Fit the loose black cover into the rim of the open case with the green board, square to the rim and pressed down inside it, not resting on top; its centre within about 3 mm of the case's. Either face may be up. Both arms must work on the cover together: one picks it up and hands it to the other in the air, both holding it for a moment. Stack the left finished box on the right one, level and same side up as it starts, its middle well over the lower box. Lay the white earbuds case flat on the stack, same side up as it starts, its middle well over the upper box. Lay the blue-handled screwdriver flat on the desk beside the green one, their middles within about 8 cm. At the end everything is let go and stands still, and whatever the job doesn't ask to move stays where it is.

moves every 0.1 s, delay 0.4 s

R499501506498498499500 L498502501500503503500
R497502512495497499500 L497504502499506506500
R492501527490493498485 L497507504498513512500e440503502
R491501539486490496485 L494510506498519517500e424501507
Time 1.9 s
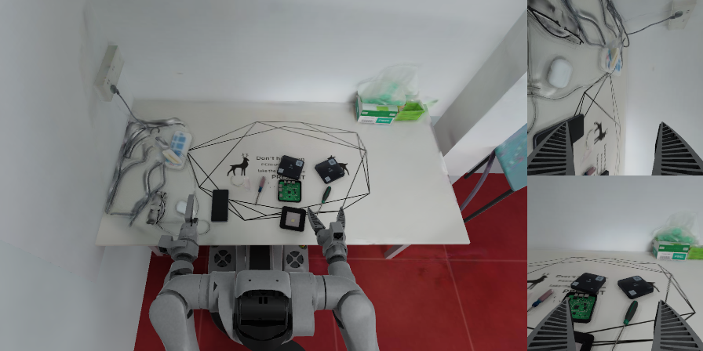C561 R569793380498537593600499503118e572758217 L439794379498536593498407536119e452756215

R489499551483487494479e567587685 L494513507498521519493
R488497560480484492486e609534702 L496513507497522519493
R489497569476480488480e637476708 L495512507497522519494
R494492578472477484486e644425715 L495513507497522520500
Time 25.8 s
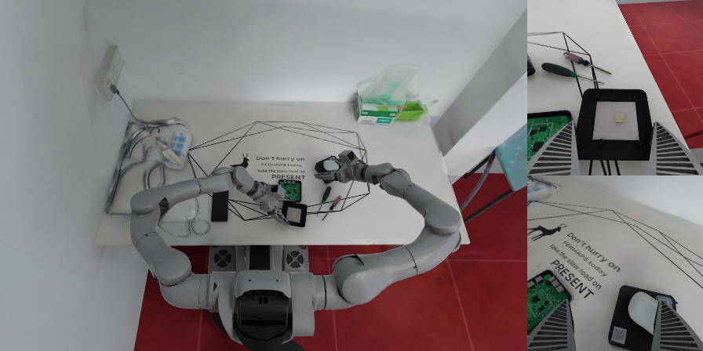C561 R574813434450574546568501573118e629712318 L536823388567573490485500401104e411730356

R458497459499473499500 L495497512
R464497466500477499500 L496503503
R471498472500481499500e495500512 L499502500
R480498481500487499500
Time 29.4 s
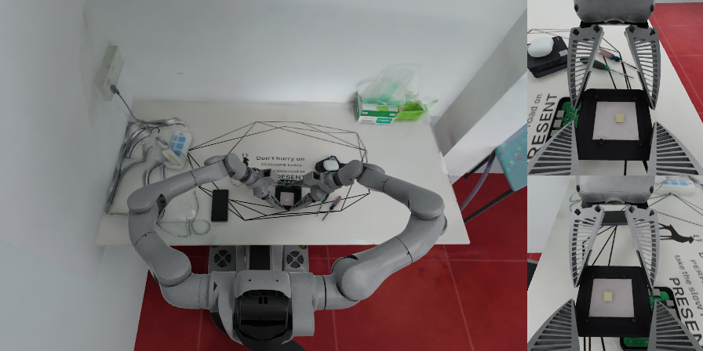C561 R537819402436576503505501600103e624713330 L530820402567574496494500400104e410728356

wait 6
L501500500500499499517
L501500500500499499517
L501500500500500500513
hold
hold
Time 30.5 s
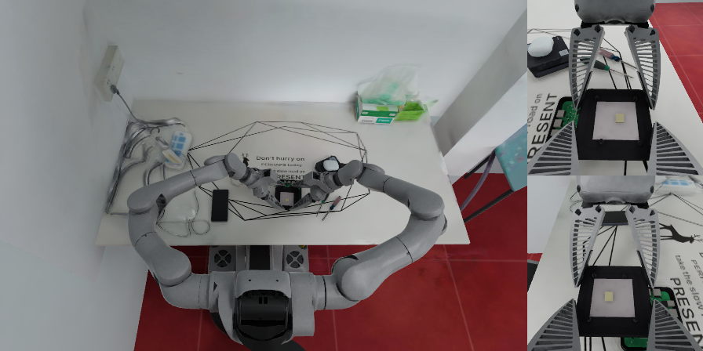C561 R537819402436576503505501600103e624713330 L530820402567574496494500400107e410728356

hold
hold
L493494500
L487487501
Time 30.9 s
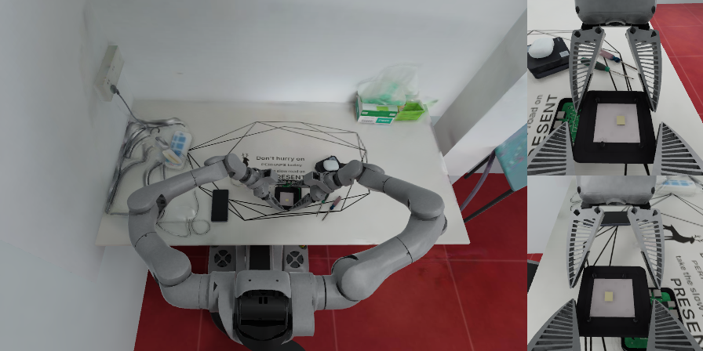C561 R537819402436576503505501600103e624713330 L530820402567574496494500400119e409728356

R502502505 L478482506500498500479
R503503509 L472482511500496501479
R504505519 L475494516500494502460
R505507527 L482506519500493502464
R506510527 L486511519500492501460
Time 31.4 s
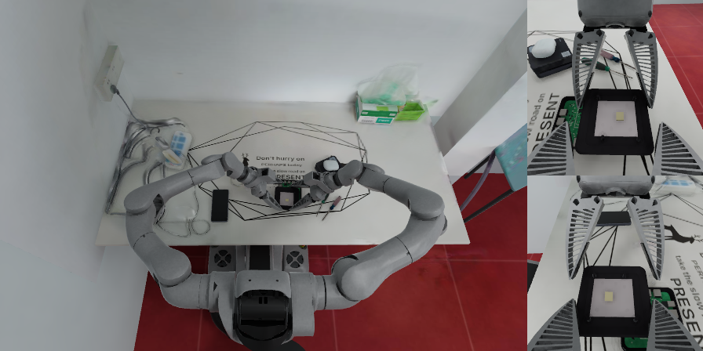C561 R538820403436577503506501600103e623713331 L526816403568574496495500400107e407726354

R506511524499499501490 L487512518499492501467
R504512518 L489511514499494501463
R502514511 L491508512500495501480
R498511504 L495505507500497501487
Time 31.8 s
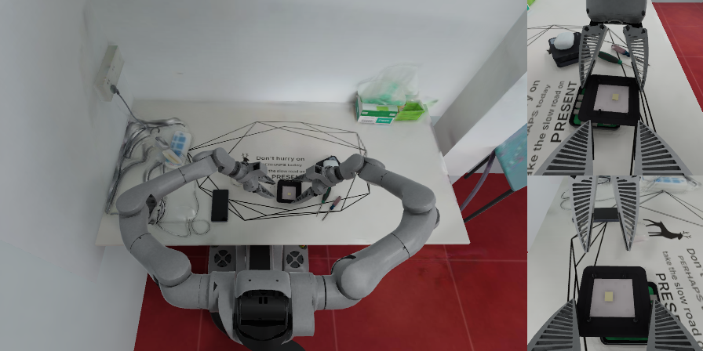C561 R541822413436577503506500600103e620716336 L518816410566575503504500400046e403724352

R497507500 L496504505500498501495
R496503500 L498503503
R497500501 L499502501
R497498501
